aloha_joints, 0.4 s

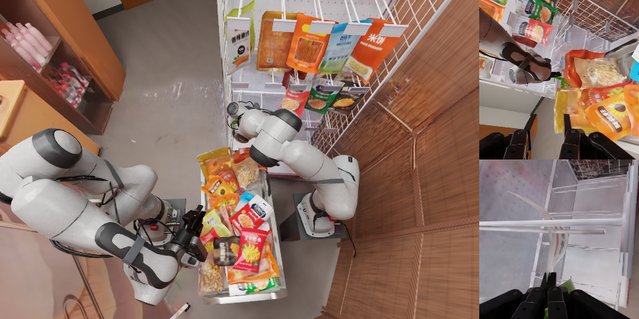R joints 71 54 -38 -109 -3 158 139, 583 -118 89, 38 -35 -85, -92 -6 -39, 3. L joints -120 -25 -36 -166 39 96 -75, -45 151 360, 84 -41 -35, -45 -17 -88, 35. Camera -244 9 1275, 42 -3 -91, -5 -100 1
[-2.088, -0.444, -0.629, -2.894, 0.687, 1.673, -1.310, 0.39, 1.236, 0.941, -0.671, -1.911, -0.045, 2.754, 2.421, 0.04]

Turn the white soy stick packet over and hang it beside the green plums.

[-2.088, -0.444, -0.629, -2.894, 0.687, 1.673, -1.310, 0.39, 1.222, 0.932, -0.660, -1.913, -0.049, 2.755, 2.408, 0.00]
